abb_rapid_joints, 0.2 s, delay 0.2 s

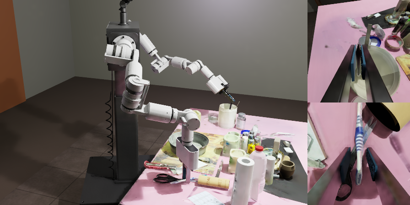R joints -101 15 85 -94 75 75 -12, 282 -639 17, 1 1 -100, 29 -96 0, 27. L joints -128 -104 146 -57 -6 41 -22, 664 -6 168, 61 -49 -62, -63 -78 0, 7. Torso joints 154. Base. Camera 45 -2029 905, 6 94 -34, 100 -6 0
T_ROB_R: MoveAbsJ [-100.9,14.5,85.2,-93.6,74.6,75.1,-12.4], vmax, fine, tool0;
T_ROB_R: g_MoveTo 26.7;
T_ROB_L: MoveAbsJ [-128.2,-104.1,145.5,-56.8,-6.2,41.1,-22.2], vmax, fine, tool0;
T_ROB_L: g_MoveTo 6.6;
Set_torso [154.1];
Set_base [0.0,0.0,0.0];

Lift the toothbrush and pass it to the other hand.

T_ROB_R: MoveAbsJ [-100.9,14.3,85.2,-93.9,74.7,75.1,-12.3], vmax, fine, tool0;
T_ROB_R: g_MoveTo 0.0;
T_ROB_L: g_MoveTo 33.3;
